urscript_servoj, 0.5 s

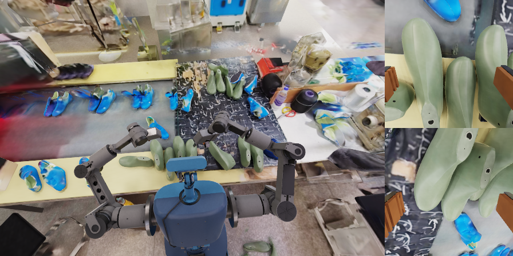R joints 55 79 -70 -55 -84 41, 375 -78 207, -3 39 -92, -34 86 38, 68. L joints -56 65 -84 -103 88 -68, 453 208 188, 29 -13 -95, 9 -98 17, 68. Camera -81 -20 1138, 53 -2 -85, -8 -100 -3
servoj([0.9528, 1.3709, -1.2135, -0.9553, -1.4617, 0.7210]) # right
rq_move(2) # right
servoj([-0.9799, 1.1366, -1.4742, -1.7955, 1.5443, -1.1827]) # left
rq_move(0) # left

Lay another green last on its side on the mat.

servoj([0.9466, 1.4656, -1.2156, -1.0435, -1.4918, 0.8851]) # right
rq_move(0) # right
